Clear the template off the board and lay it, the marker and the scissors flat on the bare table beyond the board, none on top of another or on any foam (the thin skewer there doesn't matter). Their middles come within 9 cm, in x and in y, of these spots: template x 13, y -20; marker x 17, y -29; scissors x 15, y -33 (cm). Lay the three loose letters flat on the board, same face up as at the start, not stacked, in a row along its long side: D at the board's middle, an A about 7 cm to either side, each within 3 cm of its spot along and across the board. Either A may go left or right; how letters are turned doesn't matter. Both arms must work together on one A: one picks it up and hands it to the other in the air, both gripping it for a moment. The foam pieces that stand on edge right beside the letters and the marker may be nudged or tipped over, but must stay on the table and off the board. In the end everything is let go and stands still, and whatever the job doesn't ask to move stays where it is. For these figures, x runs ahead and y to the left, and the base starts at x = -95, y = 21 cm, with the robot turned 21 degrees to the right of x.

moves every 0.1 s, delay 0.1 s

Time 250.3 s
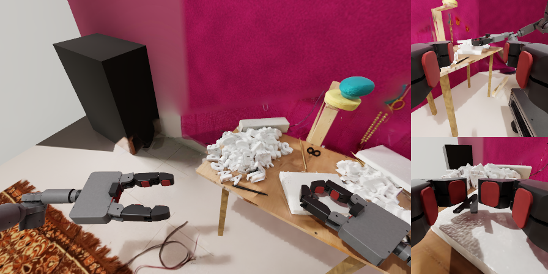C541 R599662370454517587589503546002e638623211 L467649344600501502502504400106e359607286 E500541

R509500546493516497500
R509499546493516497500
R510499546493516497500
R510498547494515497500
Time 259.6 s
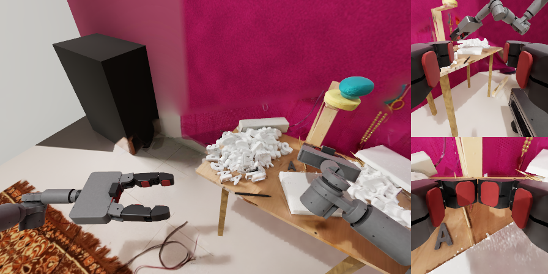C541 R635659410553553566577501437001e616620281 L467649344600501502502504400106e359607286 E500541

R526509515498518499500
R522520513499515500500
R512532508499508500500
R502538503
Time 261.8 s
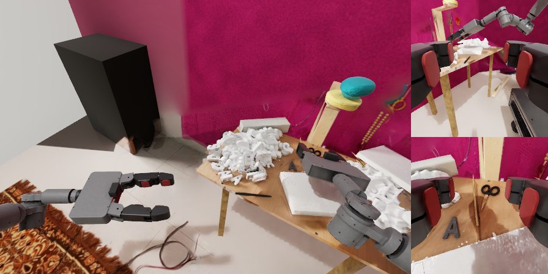C541 R620658406519542589597507476106e641622255 L467649344600501502502504400106e359607286 E500541

R473502487505476499500
R471501487505476499500
R470500487505476499500
R469502486504476498500
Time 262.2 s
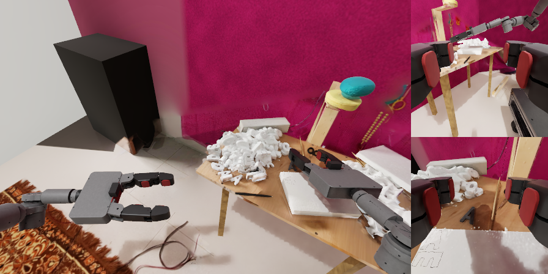C541 R608657401488534593599507511106e654615238 L467649344600501502502504400106e359607286 E500541

R467501486503476498500
R466501486502476498500
R466500487502477497500
R464499486501477496500
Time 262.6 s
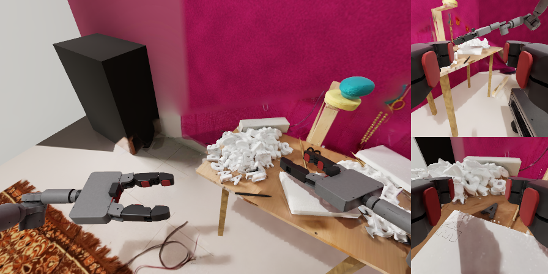C541 R594659395458532585590503543106e658611236 L467649344600501502502504400106e359607286 E500541

R463497486501477496500
R463498487500478495500
R462498487498479494500
R461497486497480493500e510476540
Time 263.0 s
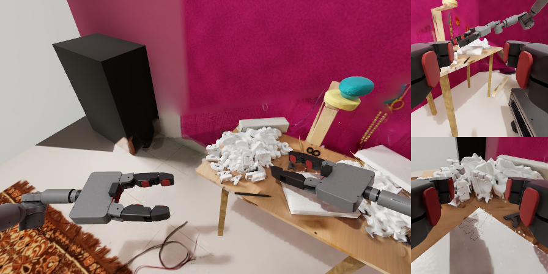C541 R578659389436537567571497570106e661606248 L467649344600501502502504400106e359607286 E500541

R461497486497481492500
R460498485495483490500
R459498485494483489500
R459498486494484488500
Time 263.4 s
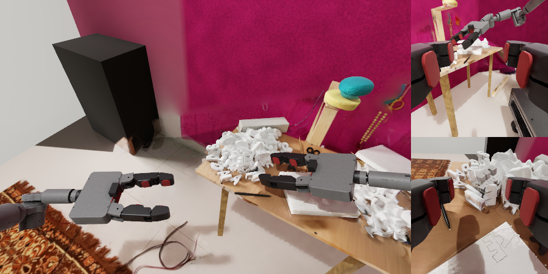C541 R562659381427550546550495586106e661596266 L467649344600501502502504400106e359607286 E500541

R459498486494485487500
R459498486494485487500
R458498486494485487500
R459501487494486487500
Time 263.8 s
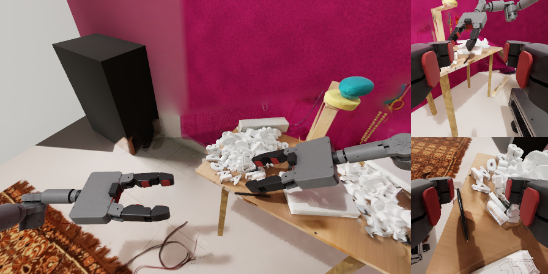C541 R543659374431569522527497596106e650586288 L467649344600501502502504400106e359607286 E500541

R459505486494486488500
R473514490496491492500e461500530
R486520495498495496500e474513512
R495516497
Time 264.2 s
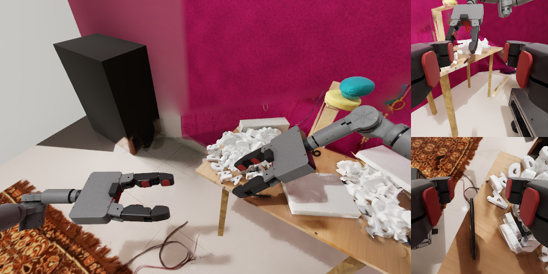C541 R532665371437577510516499599106e638583300 L467649344600501503502504400106e359607286 E500541

R498504498
hold
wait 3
R506496495500501502500
R512493489501501503500
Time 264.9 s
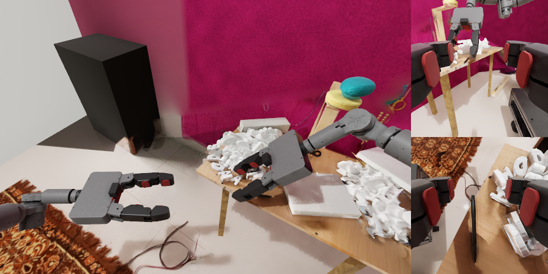C541 R533665370436576511516499599106e639586297 L467649344600501502502504400106e359607286 E500541

R518496487502502510500
R522501488503503517500e530537454
R526505488503505520500e525542447
R525505487503505521500
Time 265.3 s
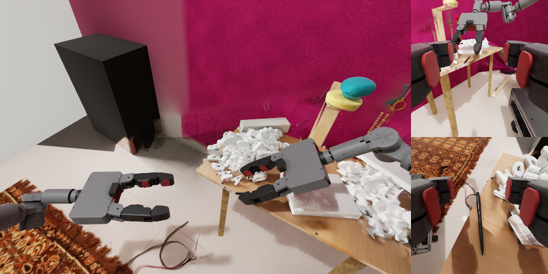C541 R541664365422561516519499598106e648596284 L467649344600501502502504400106e359607286 E500541

R523504488503505520500
R522504488503504519500
R516503491502503515500
R510502494502502511500
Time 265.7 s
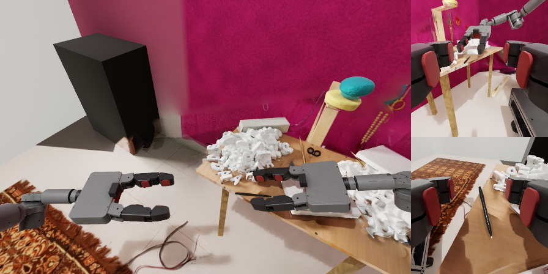C541 R552667361411538523526501597106e651607270 L467649344600501502502504400106e359607286 E500541

R503499496501501505500
R499498498
hold
hold
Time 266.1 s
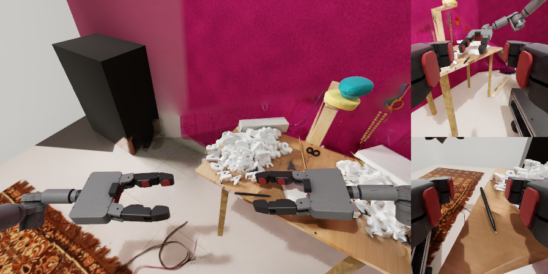C541 R551665360409533524526501597106e649610268 L467649344600501502502504400106e359607286 E500541

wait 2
R500511501500499500500
R500522501
R500520500
R499514499
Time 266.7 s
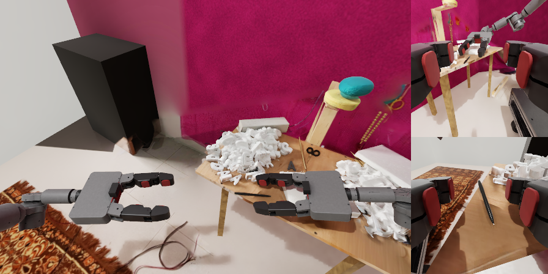C541 R552673360409534524526502597106e646611270 L467649344600501502502504400106e359607286 E500541

R499507500
hold
hold
hold
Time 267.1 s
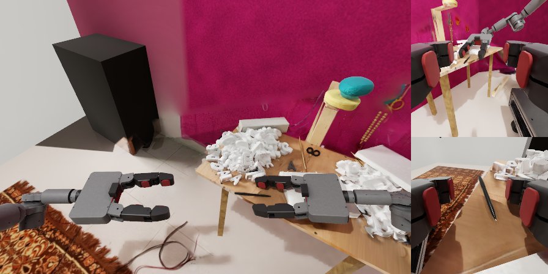C541 R552674361409534524526502597106e644612272 L467649344600501502502504400106e359607286 E500541

hold
R499500503500499500495
R499500505500499500495
R499499508501500500489
R499500508500500500489
R500501508500500500489
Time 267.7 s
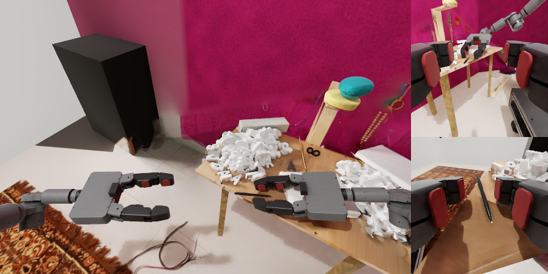C541 R552674363409534523525501597091e642612275 L467649344600501502502504400106e359607286 E500541

R501500508500500500489
R501502505500500500489
R500502502500500500489
R500504500500500500491
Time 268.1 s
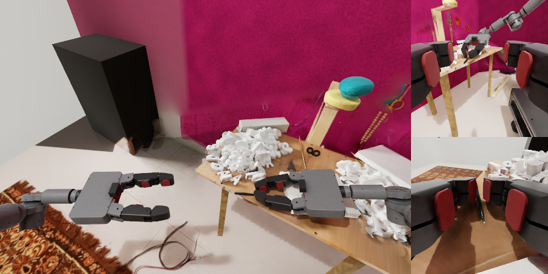C541 R552675365409534523525501597034e640611279 L467649344600501502502504400106e359607286 E500541

R500505500500500500489
R500505500500500500493
R500504500500500500492
R500500500500500500496
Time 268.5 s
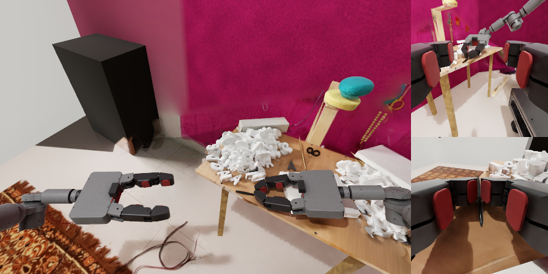C541 R551674366408532523524501597003e639611279 L467649344600501502502504400106e359607286 E500541

R500500500 B500500500
R501504500
R501502500500500500505
hold
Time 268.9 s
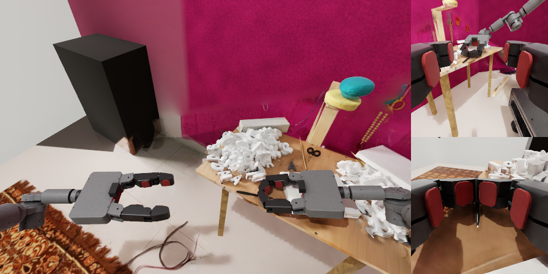C541 R552675366408533523524501597001e638611280 L467649344600501502502504400106e359607286 E500541

hold
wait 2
R500495500500500500540
R500489500500500500540
R500492500500500500531
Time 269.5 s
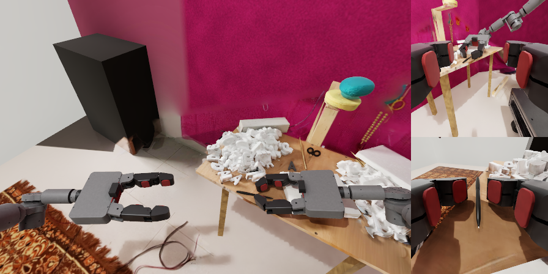C541 R551674365408533522524501597047e639611279 L467649344600501502502504400106e359607286 E500541

R502497500
R502500499500500499508
R501501499500500499505
hold
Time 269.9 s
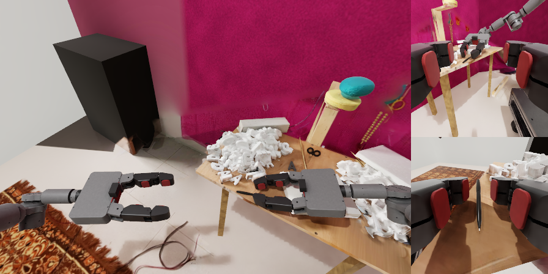C541 R552673365409534522524500597022e641611278 L467649344600501502502504400106e359607286 E500541

R500500500500501500517
hold
R501500500500500500506
R500500500500500500512
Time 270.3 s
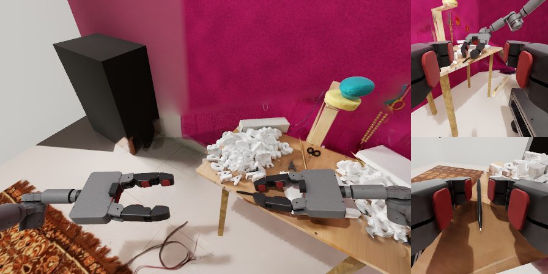C541 R552674365409534523525500597037e641611277 L467649344600501502502504400106e359607286 E500541

hold
R500500500500500500516
hold
R500500500500500500507
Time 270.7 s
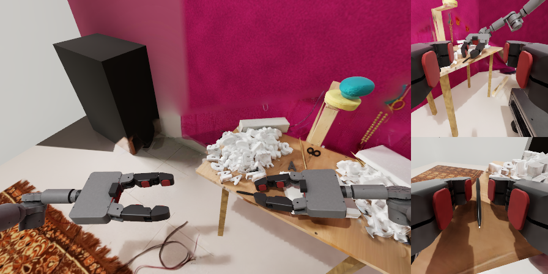C541 R552674365409534523525500597039e641611277 L467649344600501502502504400106e359607286 E500541

R500499500500500500511
hold
R500500500500500500517
hold
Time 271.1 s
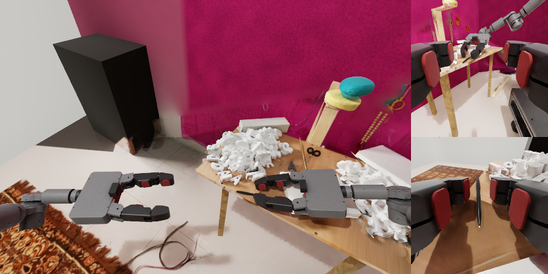C541 R552674365409534523525500597041e641611277 L467649344600501502502504400106e359607286 E500541

R500500500500500500507
R500500500500500500506
hold
R500500500500500500518
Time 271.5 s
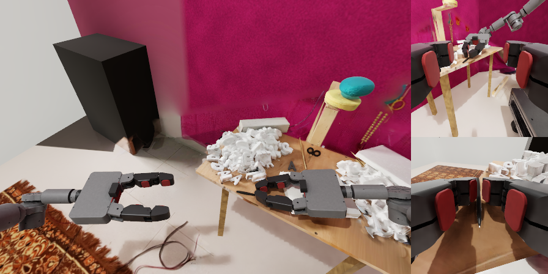C541 R552674365409534523525500597050e641611277 L467649344600501502502504400106e359607286 E500541

hold
R500500500500500500509
hold
hold
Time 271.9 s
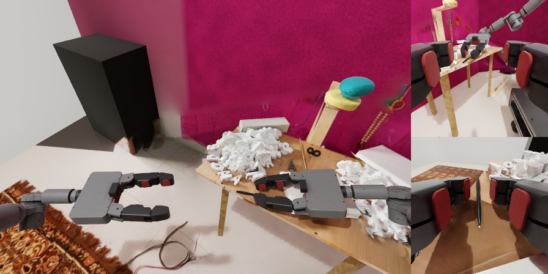C541 R552674365409534523525500597025e641611277 L467649344600501502502504400106e359607286 E500541

R500499500500500500520
hold
R500500500500500500510
hold
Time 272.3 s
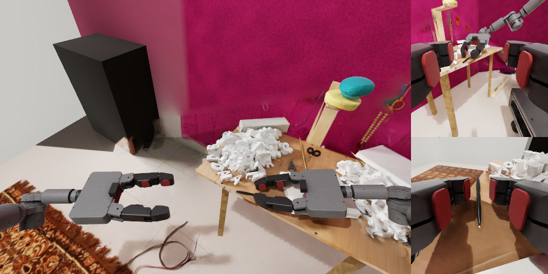C541 R552674365409534523525500597049e641611277 L467649344600501502502504400106e359607286 E500541

hold
R500500500500500500517
hold
R500500500500500500512
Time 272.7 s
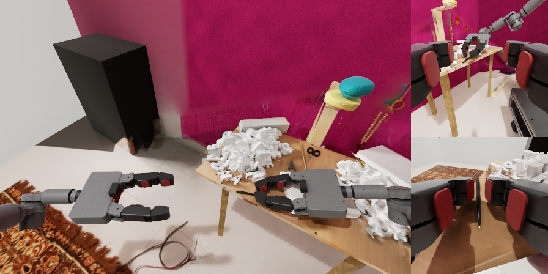C541 R552674365409534523525500597049e641611277 L467649344600501502502504400106e359607286 E500541

hold
hold
R500499500500500500520
hold
